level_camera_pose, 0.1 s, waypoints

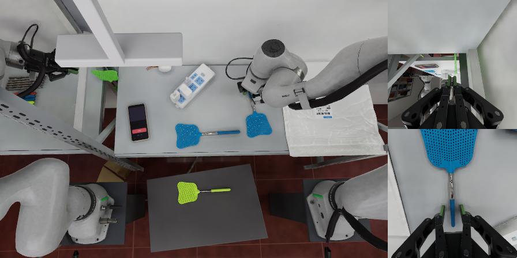R 243 1070 443, -1 100 0, -98 -1 -20, 45. L -478 965 487, 78 63 1, -2 0 100, 10. Camera 1364, 0 97 25, 100 0 0
R561767361499600500402499480045 L381741372578563501498500600010

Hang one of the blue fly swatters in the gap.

R561767361500600500402500480006 L381741372578563501499500600050
